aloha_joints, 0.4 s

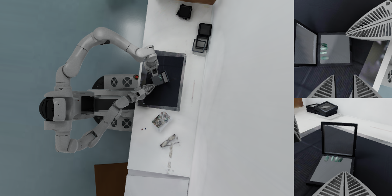R joints -75 -12 -47 -109 30 -44 -29, 552 153 36, 75 42 -50, 49 -87 0, 0. L joints 20 62 67 -97 -10 51 -76, 538 263 89, 6 -25 -97, -94 -33 3, 31. Camera 495 112 2003, 0 -3 -100, 100 1 0
[0.346, 1.076, 1.171, -1.697, -0.176, 0.886, -1.321, 0.26, -1.311, -0.204, -0.826, -1.907, 0.523, -0.767, -0.509, 0.00]

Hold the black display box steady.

[0.265, 1.039, 1.275, -1.668, -0.192, 0.891, -1.284, 0.26, -1.310, -0.203, -0.828, -1.906, 0.520, -0.763, -0.507, 0.00]
